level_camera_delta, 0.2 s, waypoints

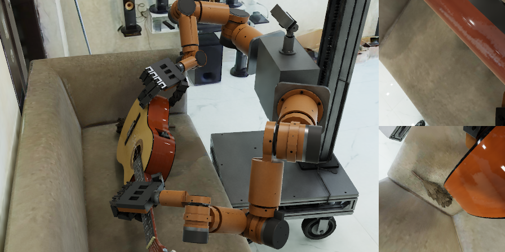R -153 955 1582, -33 94 9, 91 30 27, 79, tips -91 -35 171, -136 -161 144, -92 -160 152, -37 -90 43, -19 -109 35. L -166 1114 1077, 25 96 12, -94 27 -21, 6, tips -96 85 137, -89 97 125, -53 101 131, -38 90 38, -18 109 35. Camera 1279, 0 56 83, 100 0 0

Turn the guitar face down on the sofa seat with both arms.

R513488497502503494496t496501501i500500501m500500500r500500500l500500500 L487496497492503531496t500500500i506493500m507487490r500500500l500500499
